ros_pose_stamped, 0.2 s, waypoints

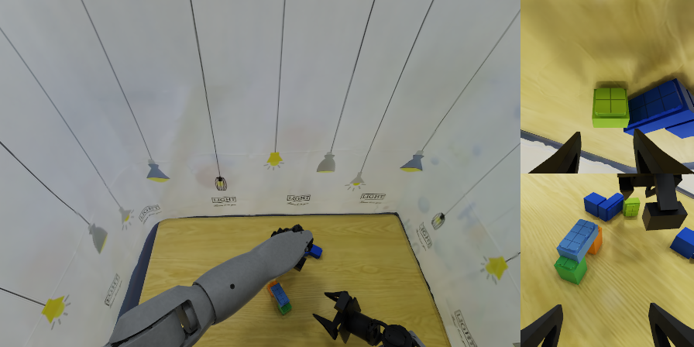R 345 -131 95, 52 69 -51, 80 -60 -1, 69. L 536 25 57, 23 39 -89, -85 52 0, 41. Base. Camera 157 60 931, 64 -1 -77, 0 -100 1
right_pose: {position: {x: 0.3455, y: -0.1307, z: 0.0953}, orientation: {x: -0.777, y: -0.386, z: -0.444, w: 0.224}}
right_gripper: {position: 0.0688}
left_pose: {position: {x: 0.5355, y: 0.0245, z: 0.0566}, orientation: {x: -0.474, y: 0.849, z: 0.114, w: 0.202}}
left_gripper: {position: 0.0412}
base: {forward: 0.0000, left: 0.0000, turn_left: 0.000}

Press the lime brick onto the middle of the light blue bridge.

right_pose: {position: {x: 0.3454, y: -0.1307, z: 0.0951}, orientation: {x: -0.778, y: -0.385, z: -0.443, w: 0.223}}
right_gripper: {position: 0.0697}
left_pose: {position: {x: 0.5367, y: 0.0258, z: 0.0536}, orientation: {x: -0.474, y: 0.849, z: 0.114, w: 0.202}}
left_gripper: {position: 0.0416}
base: {forward: -0.0001, left: 0.0000, turn_left: 0.001}
